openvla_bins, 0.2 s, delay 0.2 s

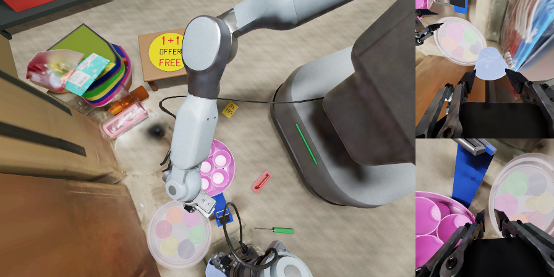R -37 271 807, 9 50 86, -60 72 -35, 23. L 30 394 590, -37 47 80, 61 77 -17, 65. Camera 937, 0 -21 -98

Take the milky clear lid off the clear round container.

128 129 129 128 129 128 0 128 128 128 128 128 128 153
